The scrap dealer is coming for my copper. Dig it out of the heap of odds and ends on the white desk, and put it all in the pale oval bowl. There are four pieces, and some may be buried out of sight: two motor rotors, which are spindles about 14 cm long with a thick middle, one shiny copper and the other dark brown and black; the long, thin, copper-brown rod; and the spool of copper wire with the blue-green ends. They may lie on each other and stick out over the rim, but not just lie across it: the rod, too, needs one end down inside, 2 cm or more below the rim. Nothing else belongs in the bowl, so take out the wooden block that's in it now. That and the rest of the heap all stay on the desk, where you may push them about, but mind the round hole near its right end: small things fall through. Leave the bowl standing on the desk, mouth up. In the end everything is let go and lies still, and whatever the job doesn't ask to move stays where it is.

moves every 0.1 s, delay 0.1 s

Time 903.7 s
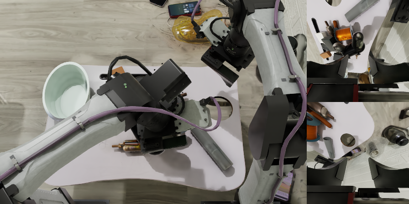C567 R548677342493600506565500576073 L494674299529596501508498400070

L509530503501505497500
L516529508503505494500
L520522511504504493500
L521520511504502494500
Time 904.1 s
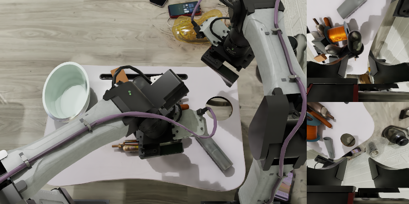C567 R548677342493600506565500576073 L494682297529596498504497400070

L521518511503501495500
L519521510503501496500
L517523509502500497500
L516524508
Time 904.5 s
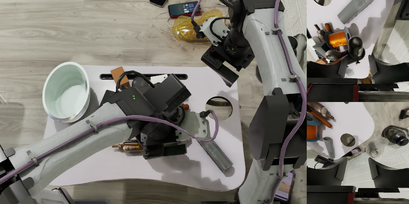C567 R548677342493600506565500576073 L497686298532595500502499400070

L515518508
L511514506
L508511505
L507510505
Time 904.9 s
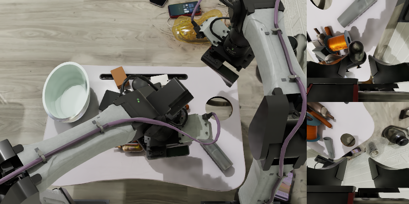C567 R548677342493600506565500576073 L499689299533594501501500400070

L507509505
L507509505
L506508504
L504504503
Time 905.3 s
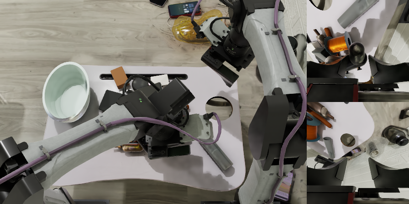C567 R548677342493600506565500576073 L500691300533594500501500400070

L502501502
L501500502
hold
hold
